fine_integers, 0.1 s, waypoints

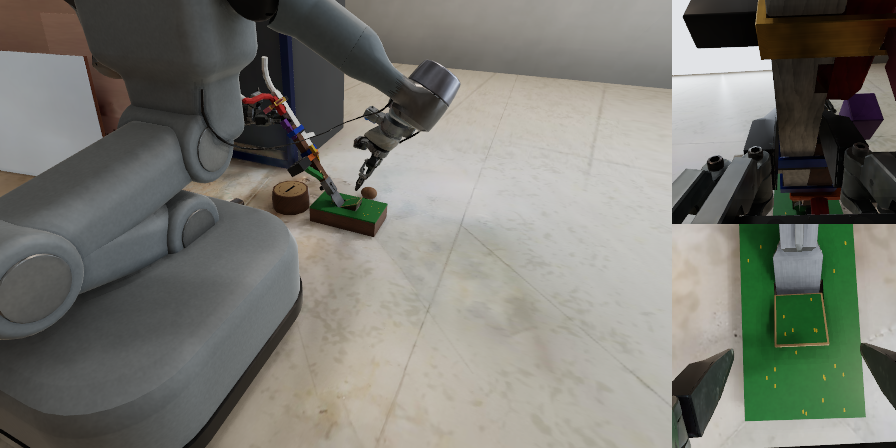R 401 -262 154, 0 40 -92, 100 -1 0, 84. L 433 3 319, -1 -100 7, -100 1 -2, 24. Camera -670 -640 755, 76 33 -56, 40 -92 0
40123,-26245,15427,-20053,-19842,-4160,8388,43271,333,31887,11463,-11751,12475,2398

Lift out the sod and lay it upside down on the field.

40806,-26560,12344,-20196,-19994,-3942,8460,43376,341,32066,11453,-11731,12530,0
